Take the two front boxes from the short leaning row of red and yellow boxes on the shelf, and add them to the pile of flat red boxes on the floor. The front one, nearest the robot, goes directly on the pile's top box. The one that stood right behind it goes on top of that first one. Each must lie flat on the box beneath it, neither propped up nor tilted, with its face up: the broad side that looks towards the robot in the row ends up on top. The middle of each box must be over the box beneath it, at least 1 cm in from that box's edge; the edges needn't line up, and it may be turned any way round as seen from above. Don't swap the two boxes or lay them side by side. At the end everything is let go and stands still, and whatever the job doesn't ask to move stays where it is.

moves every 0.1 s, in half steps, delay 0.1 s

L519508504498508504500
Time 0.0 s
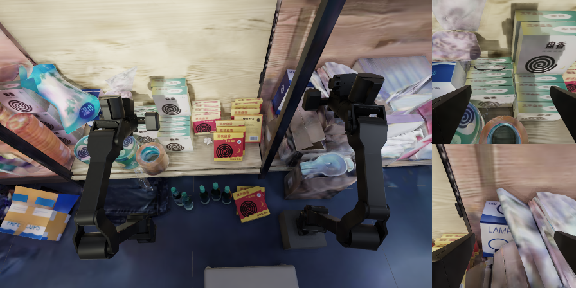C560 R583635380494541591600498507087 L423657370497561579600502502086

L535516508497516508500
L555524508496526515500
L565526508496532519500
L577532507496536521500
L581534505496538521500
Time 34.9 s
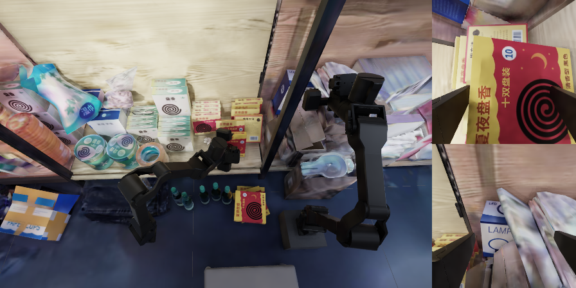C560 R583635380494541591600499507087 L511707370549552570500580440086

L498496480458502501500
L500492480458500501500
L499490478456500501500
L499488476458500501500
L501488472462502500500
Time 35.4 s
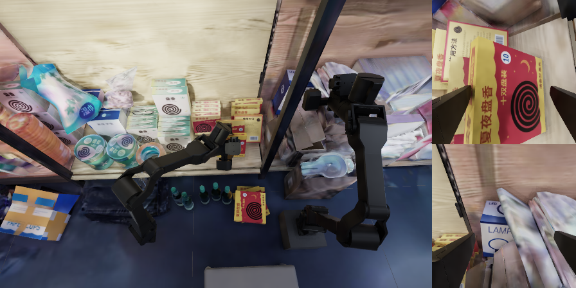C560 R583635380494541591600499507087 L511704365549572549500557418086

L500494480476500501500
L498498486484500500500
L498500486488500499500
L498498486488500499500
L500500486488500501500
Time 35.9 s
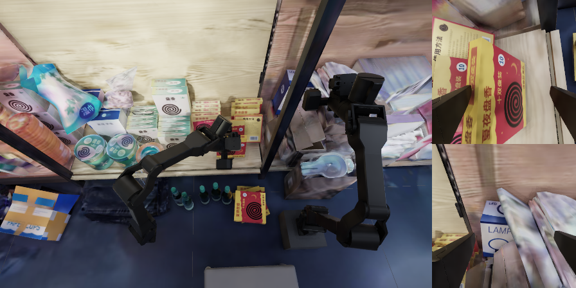C560 R583635380494541591600499507087 L511702361549580535500540408086

L499500490492500501500
L499498490492500501500
L499492488490500501500
L499482494490500501500
L500476502494500501500
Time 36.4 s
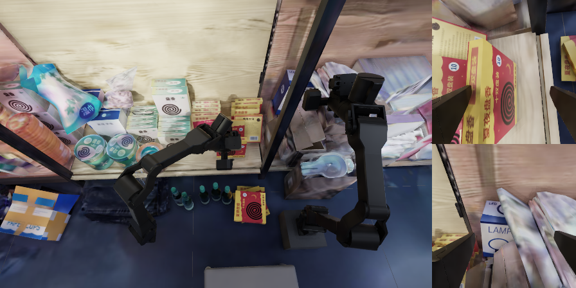C560 R583635380494541591600499507087 L511700358548582529500533406086

L500482504
L500494502
hold
hold
hold
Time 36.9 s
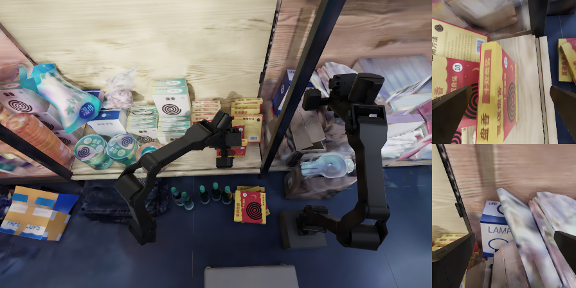C560 R583635380494541591600499507087 L511698359548583528500532405086

hold
hold
hold
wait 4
L489498505493498505500
L479496511485498512500
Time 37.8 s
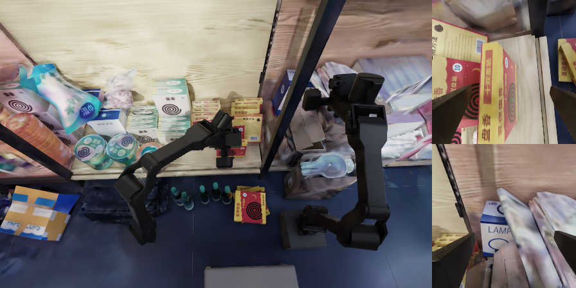C560 R583635380494541591600499507087 L510698359548584527500530405086

L474494515484498514500
L473498513484498514500
L475500513484498514500
L477500513486498514500
L479500513487498512500
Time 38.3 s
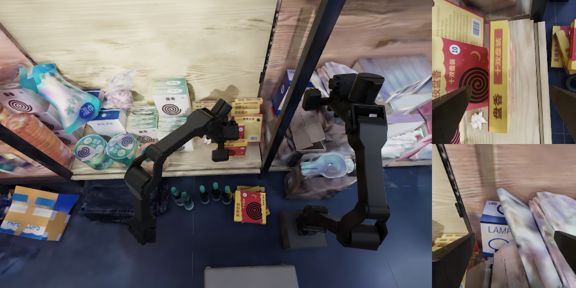C560 R583635380494541591600499507087 L505697362537591516499517401086

L483508508489498509486
L487512506493498507486
L490516503493498507500
L491514505495498505500
L493512505495500505500
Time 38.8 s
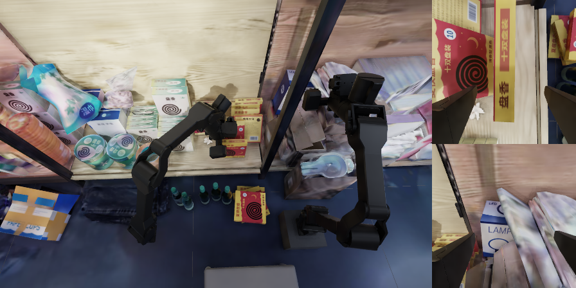C560 R583635380494541591600499507087 L501699364531595509500509400072

L491510505495500505500
L492510503495500505500
L494508503
L496506500
L496504502498498502481
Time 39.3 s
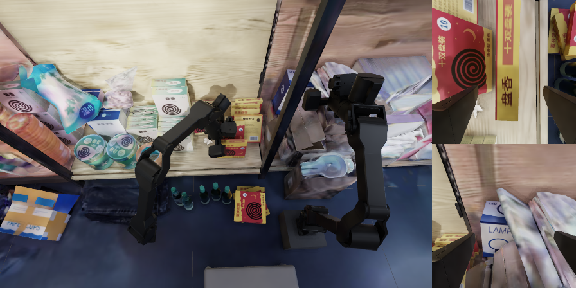C560 R583635380494541591600499507087 L500701365528596505500506400071

L496508500496498504481
L494508503496498504492
L494510503496500502509
L494508503496500502500
L494510503
